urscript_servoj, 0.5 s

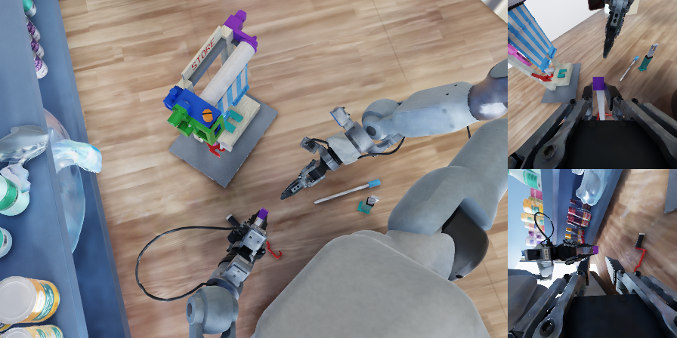R joints -50 12 -41 91 94 -13 -53, 248 -203 259, 18 92 -35, 23 -38 -90, 30. L joints 77 -66 8 -113 20 19 35, 256 -129 239, 28 -79 -55, -96 -21 -19, 20. Camera 116 44 1433, 19 -20 -96, -72 -69 0
servoj([-0.8698, 0.2096, -0.7186, 1.5968, 1.6377, -0.2264, -0.9318]) # right
rq_move(179) # right
servoj([1.3525, -1.1521, 0.1460, -1.9728, 0.3559, 0.3241, 0.6125]) # left
rq_move(206) # left

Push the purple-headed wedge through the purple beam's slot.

servoj([-0.8504, 0.2253, -0.7147, 1.6208, 1.5984, -0.2453, -0.8892]) # right
rq_move(181) # right
rq_move(255) # left
